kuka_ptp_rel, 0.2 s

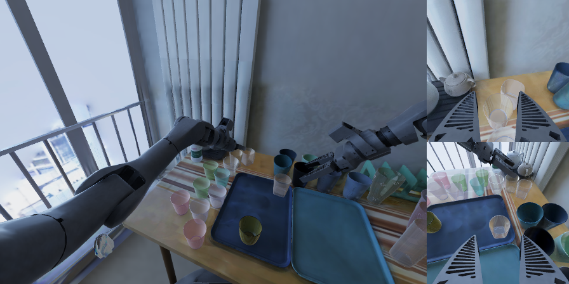R joints -55 -79 -8 -102 36 -43 64, 388 -322 158, 35 51 -79, 82 -57 -1, 89. L joints 21 9 40 -71 -37 51 0, 635 -85 122, 67 -47 -57, -57 -82 0, 87. Base. Camera -118 26 580, 87 1 -50, 0 -100 0

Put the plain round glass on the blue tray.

R: GRIP(89.3)
L: PTP_REL {A1 -0.05, A2 -0.08, A3 0.03, A4 0.07, A5 0.01, A6 -0.04, A7 -0.02}
L: GRIP(86.0)
